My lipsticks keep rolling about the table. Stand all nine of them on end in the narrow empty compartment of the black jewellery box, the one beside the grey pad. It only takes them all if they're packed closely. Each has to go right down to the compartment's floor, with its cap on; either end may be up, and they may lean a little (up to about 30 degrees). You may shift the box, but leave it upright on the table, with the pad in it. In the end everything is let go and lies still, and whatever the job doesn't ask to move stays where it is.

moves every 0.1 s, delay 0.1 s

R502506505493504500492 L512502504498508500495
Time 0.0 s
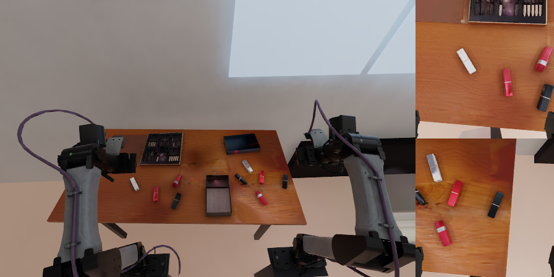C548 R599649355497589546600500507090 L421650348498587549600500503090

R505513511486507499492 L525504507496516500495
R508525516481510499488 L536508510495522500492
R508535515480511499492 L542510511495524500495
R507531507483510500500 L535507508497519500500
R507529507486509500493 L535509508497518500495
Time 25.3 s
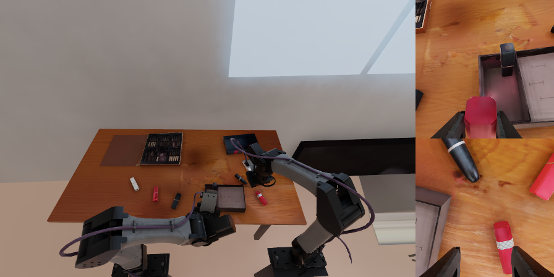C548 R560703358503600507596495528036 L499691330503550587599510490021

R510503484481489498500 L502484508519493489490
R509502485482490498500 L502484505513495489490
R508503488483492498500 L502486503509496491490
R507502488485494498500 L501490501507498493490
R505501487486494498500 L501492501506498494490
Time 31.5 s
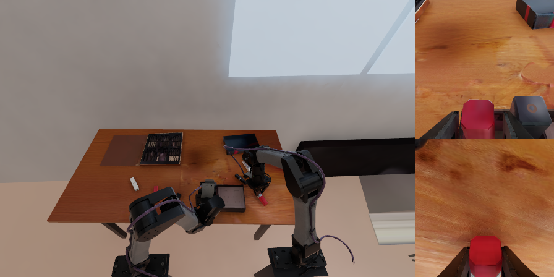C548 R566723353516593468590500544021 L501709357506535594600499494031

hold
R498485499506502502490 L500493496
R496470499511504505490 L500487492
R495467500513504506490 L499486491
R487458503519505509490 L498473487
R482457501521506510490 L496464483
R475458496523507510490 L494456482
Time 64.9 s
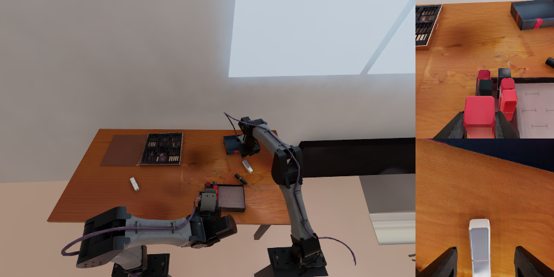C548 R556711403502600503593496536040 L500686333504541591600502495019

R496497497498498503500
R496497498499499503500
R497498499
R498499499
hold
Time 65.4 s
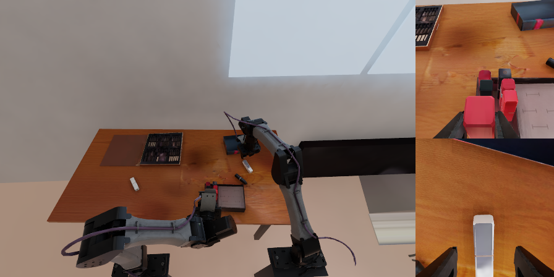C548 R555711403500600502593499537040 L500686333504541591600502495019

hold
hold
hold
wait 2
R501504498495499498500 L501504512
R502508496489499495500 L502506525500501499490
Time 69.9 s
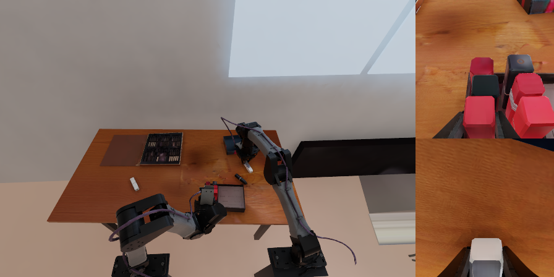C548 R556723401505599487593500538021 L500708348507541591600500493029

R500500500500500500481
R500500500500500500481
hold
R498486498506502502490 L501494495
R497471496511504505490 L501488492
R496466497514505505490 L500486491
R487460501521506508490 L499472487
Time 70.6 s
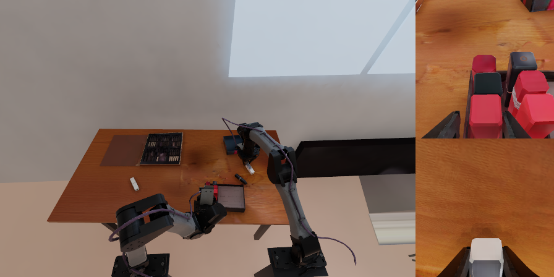C548 R557715397504600491593500537021 L500708347507542590600501492029

R481465497524507509490 L498462484
R475472483523508509490 L496454483
R469470481526509510490 L494452485501497501500
R468474484526509510490 L480470493495494504500
R470478486524509509490 L468488500490492506500
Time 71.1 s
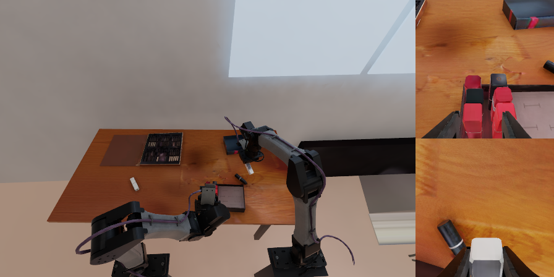C548 R550698384495598518595499531021 L502692342511541590599495490029

R475485491521509507490 L463501503487492506500
R476490488520510506490 L459506506484492505500
R476492484519510506490 L460504506483493503500
R477491482519510506490 L462501505483494501500
R476488482519510507490 L461501505483494500500
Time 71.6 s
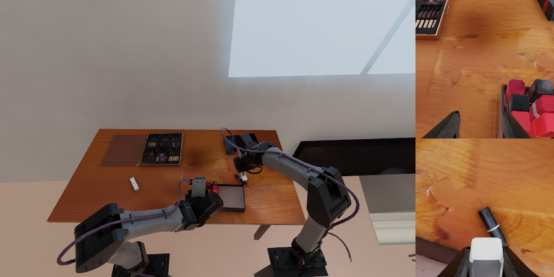C548 R541692372491592539597498526021 L487692347498556583600499503029

R476488482520510507490 L460503505483495500500
R477490481519510506490 L461504505484496500500
R477492480519511506490 L461503505484497499500
R478493480520512506490 L462502505484498499500
R479494480520512505490 L463500505485498498500
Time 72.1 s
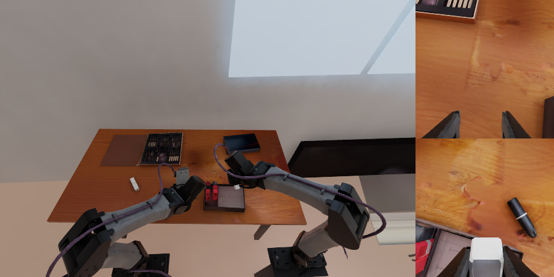C548 R531687358489581557598498522021 L470694352490571570599499516029

R480493480520512506490 L464501505485499498504
R481493481521513506490 L464502505485500498500
R483493481521513506490 L464501506485500498500
R484494481522513506490 L465502506486500497500
R485496482522514506490 L465504506485500497500
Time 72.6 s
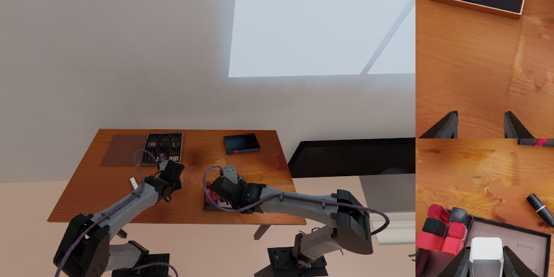C548 R521683345489567573599498517021 L453694357487582556597498525032

R486501482521514504490 L466507505484501497500
R488504484521513503490 L466508506484501497500
R488502485522513503490 L466507506485501496500
R488497487523512504490 L467507505485500495500
R489496489523512504490 L467507505485500495500
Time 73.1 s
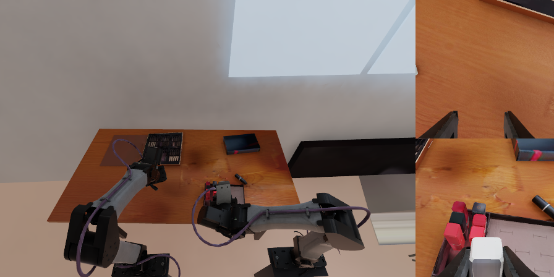C548 R514683334495550586600497508021 L436697363487591540594499533032

R492498491524511503490 L467507505484499494500
R494500493523510502490 L468507504485499494500
R498501496524510501490 L468509503484498493505
R499501499525509501490 L468510501483498493505
R501501501524507500490 L472509500484498493500
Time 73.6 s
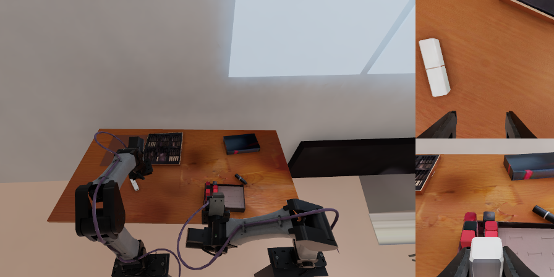C548 R509683330503530595600500496021 L419701370490597524592500540037

R503500501519504499490 L472511499482497492500
R504499501513502499490 L475511497482497491500
R503498500510500498490 L479510496483497491500
R501500500508499498490 L484510491483496491500
R500504500506499496490 L490509489483497490500
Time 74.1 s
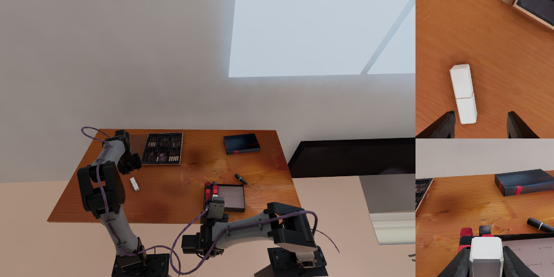C548 R510682330508519598600503491021 L406705375496600508588500547037

R499506500506499495490 L493508489484497491500
R499506499504499495490 L496508488485497491500
R499503499503499497490 L501505485488498493500
L503504485489498493500
R500498500 L504504486488497493500
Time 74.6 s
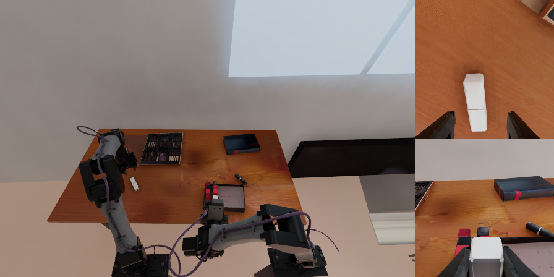C548 R510684330508514599600499492021 L402708375502600496586500551037

L502506489488496492500
L501508488487495492500
L502508486486495491500
L504504485488496493500
L506500485491497494500
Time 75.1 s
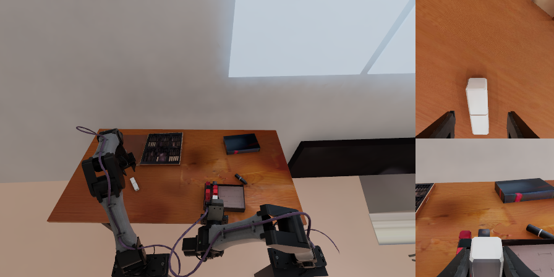C548 R510683330508513599600499492021 L400712377508599488584500554037

L508498484493498495500
L507497486494498496500
L506497488494498496500
L506497488494498497500
L505498490495498497500
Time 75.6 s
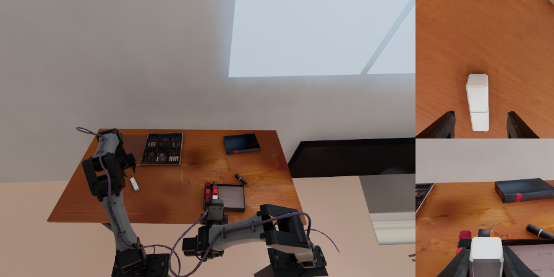C548 R510683330508513599600499492021 L401711375510598485584500555037

L503499493497499498500
L502500496
L501501498
hold
hold
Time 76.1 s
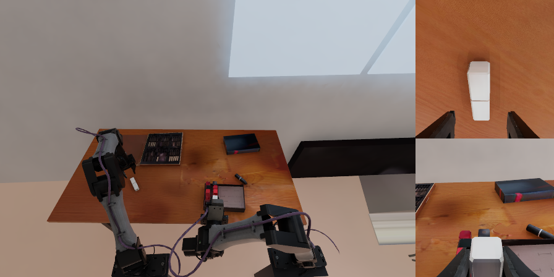C548 R510683330508513599600499492021 L402711373512598482583500556037

hold
R499503512 L499507498496500498500
R497506524 L498514497492499495500
R495513528 L498525497490499493500
R487516527501499504490 L499532495490499492500
R482526517501498505490 L502525494493500494500
R483530510500497505490 L502515497497501497500
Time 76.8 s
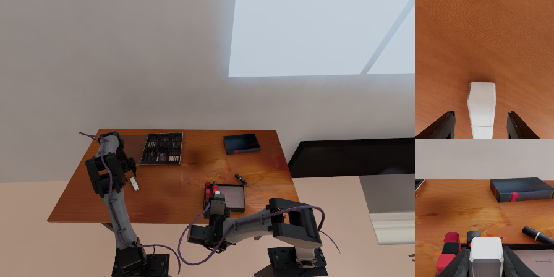C548 R513690338509513599600495491021 L401721371519594471581501558037

R484524506500498505490 L501504501
R490524504500498504490 L501501501
R496522504500499505490 L501502501
R501525504499499503490 L501502501
R501522504499500503490 L501502501
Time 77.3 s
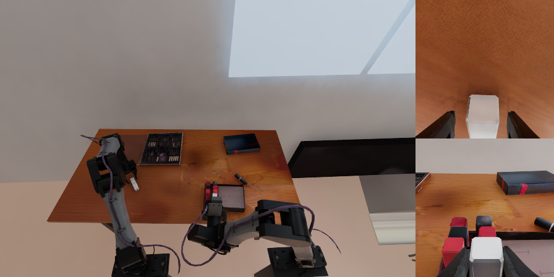C548 R511699339507513599600496494021 L401722371520594471581501558037

R500517507499500503490 L501502501
R500514509 L501502501
R500513510
R500511508
R499510507
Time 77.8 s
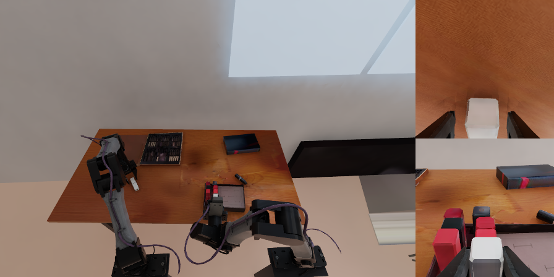C548 R511702341507513599600498493021 L401723371520594471582500557037

R499510507
R499511505
R499512504
R499511502
R499509502
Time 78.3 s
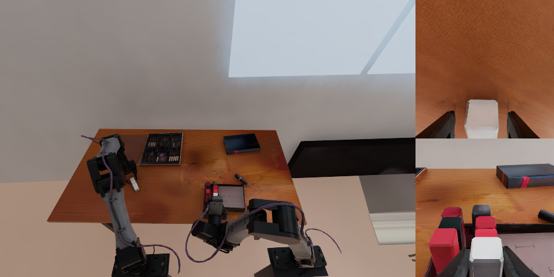C548 R511703342507513599600498493021 L401723371520594471582500557037

R499508502
R499508502
R500508502
R500508502
R500507502
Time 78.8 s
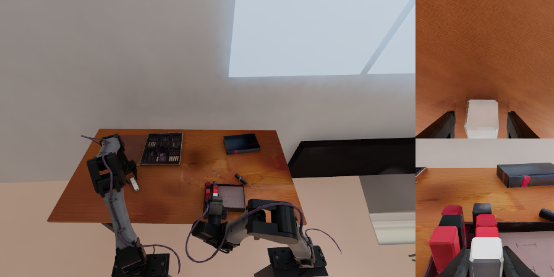C548 R511705342507513599600498493021 L401723371520594471582500557037

R499503501
hold
hold
hold
hold
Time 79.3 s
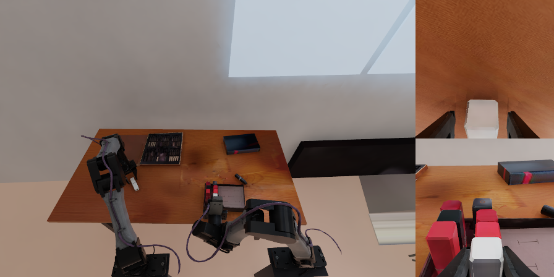C548 R511705342506514599600499494021 L401723371520594471582500557037

R500500500500500500514 L500499500500500500464
R500500500500500500512 L500499500500500500464
R500500500500500500511 L500499500500500500482
L500499500500500500482
L500499500500500500482
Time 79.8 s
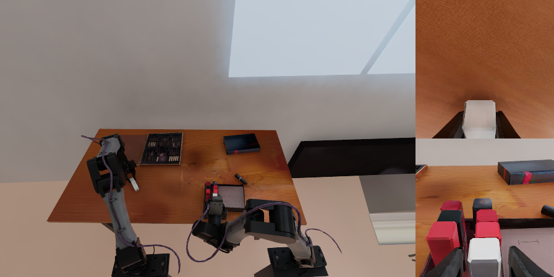C548 R511705342506514599600499494032 L401723371520594471582500557020

hold
R500494496 L503485499505503504490
R500488492 L505470498510505507490
R500486492 L504466499512506508490
R498471487 L510457503519508512490
R497459483502501504500 L516457501522510514490
R497449482502501504500 L527459493522511515490
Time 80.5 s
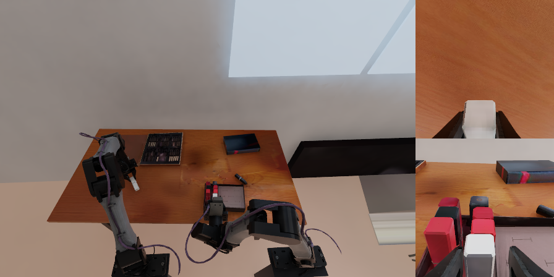C548 R511702340506516599600496495032 L407712366513597481586499552020

R502445483503502502500 L532459496525511515490
R510462493498500499500 L531467498524509514490
R515478501493497498500 L528474499522506512490
R516490506488494498500 L525479501520503511490
R511495509485492499500 L525482500519502510490
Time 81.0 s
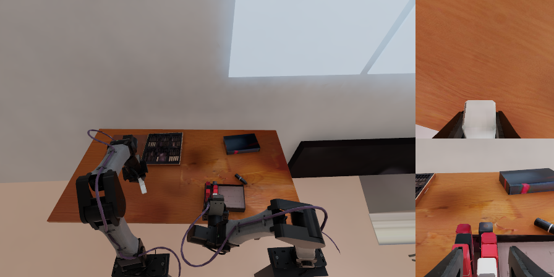C548 R513690337503521598600499497032 L424699358500600504593498537020

R505496511484491500500 L527482498519502509490
R503498511484490500500 L529481497519502508490
R500498507488492500500 L517485503515500507490
R501499507488492500500 L518486504515499506490
R502499508486491499500 L522487502516499506490
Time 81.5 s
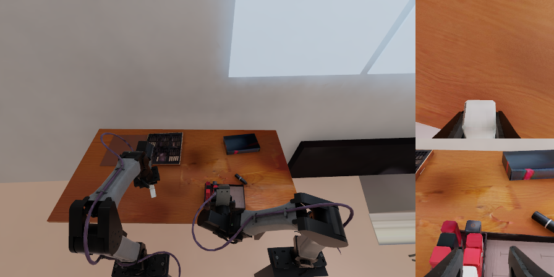C548 R516691342497538593600498504032 L436694353495598519595499530020

R506499511485490499500 L529486495517500507490
R504496507488492500500 L521485500515500505490
R504499506488491499500 L519485502516498505490
R505502507486490498500 L521488501517498505490
R508502510484489497500 L531488495518500505490
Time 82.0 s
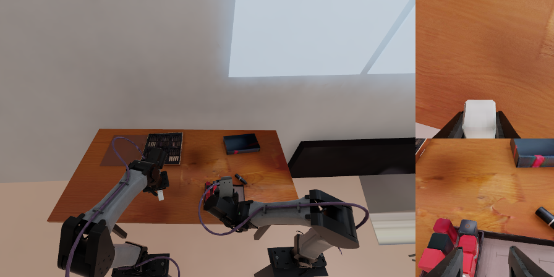C548 R518692348490552585599499512032 L448692347491595531597501523020

R507499507488492498500 L522487501516498503490
R505499505488490498500 L520486503517496503490
R504499506487489498500 L523487502518496503490
R505497511485489498500 L533487496520499503490
R502492509489491500500 L523487501517498501490
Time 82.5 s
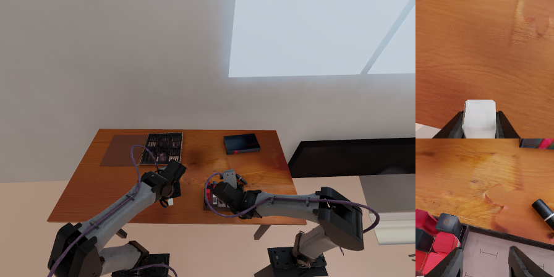C548 R525695354489567573598496519032 L462690340491590543599503515020

R499490508489490500500 L521486503518496501490
R501492508488489500500 L524486502520496501490
R503492512486489499500 L535487497521499501490
R506494515485489498505 L538488496522500501490
R505498513484487497505 L536489498524498500490
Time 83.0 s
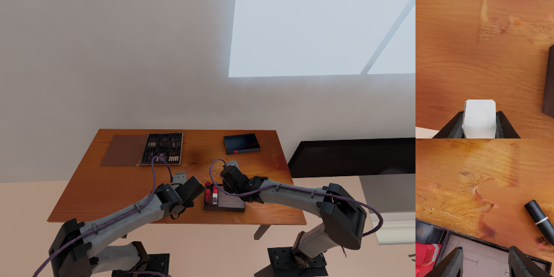C548 R529694361485578561597498526034 L475688334493582557600504508020

R504504510483486495500 L534489499524498500490
R507508509482486494500 L535488500526499498490
R508507511480485493500 L537488500527500498490
R506504507483487495500 L531488503524499497490
R508505508482486494500 L530489504526500496490
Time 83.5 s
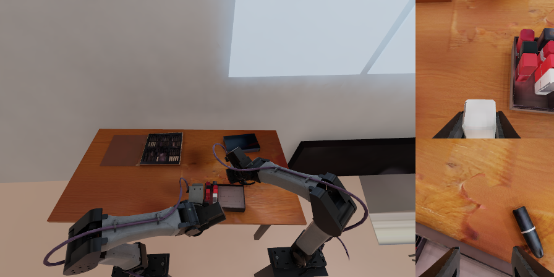C548 R533698370486590541593498536037 L490689328496567574600506500020

R510507506480485492500 L530487504529502495490
R511509510478484490500 L526489507532504495490
R514511509477484489500 L523490508532506495490
R515512503476484487500 L514487511525503494490
R513511498476484487500 L512482511519500494490
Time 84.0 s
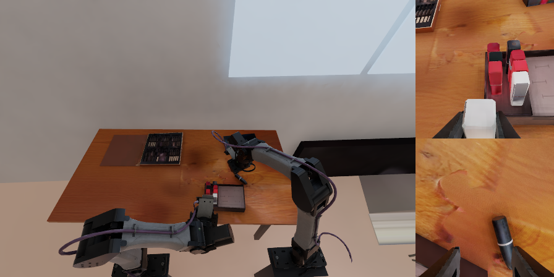C548 R537702380493598518587497550037 L497691328504546589599507492020

R510507492481487490500 L511480509513498494490
R510506488482488491500 L507483507510498495490
R510505487482490491500 L504487505508498497490
R508504492484491491500 L503489504507498497490
R508504491486493493500 L502492503506498498490
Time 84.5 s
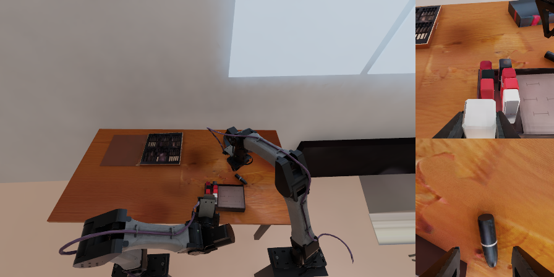C548 R539707383503600501579497561037 L499687329506538592600502492020

R509503487487494492500 L501495502504499499490
R508502488487494492500 L500498501
R507503491487493491500
R507505490486493490500
R508503487488494491500 L499502499
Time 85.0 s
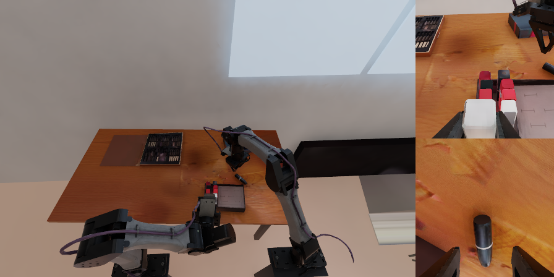C548 R539711384511599490575499566037 L499686330506534594600501494020

R508499485491496494500 L499502499
R508495485493498496500
R505493489495499497500
R504494490496499498500
R503494491496499498500
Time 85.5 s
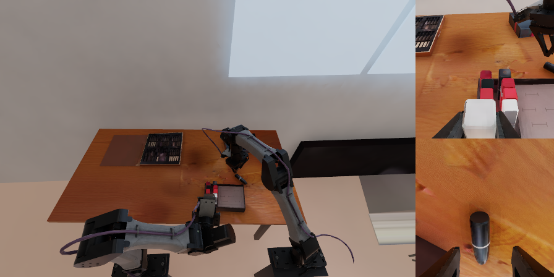C548 R541712382515598485573499568037 L499686330506534594600502493020

R503495493497499499500
R502495495
R500497498
R499497499
R499498501
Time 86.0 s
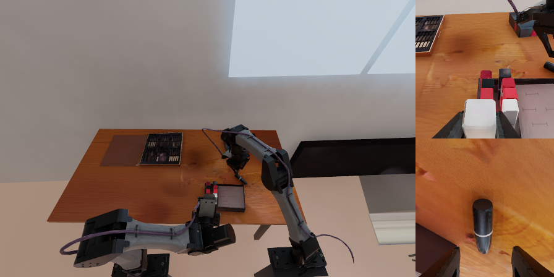C548 R542711380517597482573500569037 L499686330505534594600502493020

hold
hold
R499509499499500499500 L503503512
R499518497497500497500 L505506524
R499528497497500496500 L507516528499501498490
R499537497496500496500 L509524527500502497490
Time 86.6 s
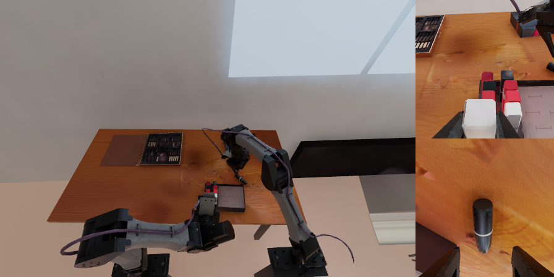C548 R542713380518597481572501569037 L498688335503534594600503495020

R500535498497500496500 L512531517500504497490
R501529499498500497500 L513532511500504496490
R501521499 L513519508501503494490
R500516500 L510516507501502494490
R500514499 L504522506499502496490
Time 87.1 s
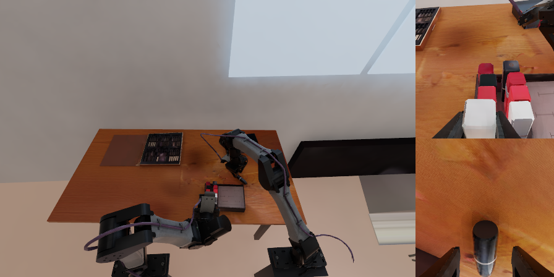C548 R541719380519596479572501569037 L500700338505534594600503493020

R501514499 L502521506500501496490
R501514498 L503514506500501496490
R501513498 L503508509500500496490
R501513497 L503504512500500497490
R501513497 L503503514500500497490
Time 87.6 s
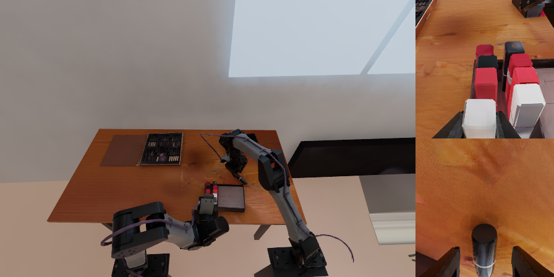C548 R541720380519596479572501569037 L499706340506535593600502493020

R501512497 L504504513
R501507498 L504503510
R500502500 L504503509
L504503508
L504504507
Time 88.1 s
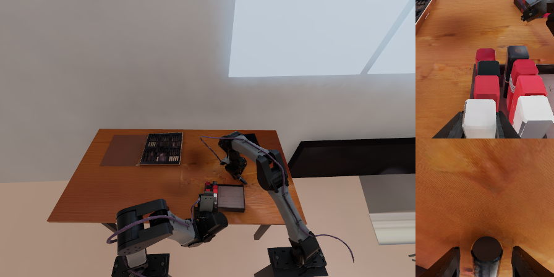C548 R542723379521595478572500570037 L499707343506535593600501493020

L503506505
L503504504
L503502504
L503501504
L503501504
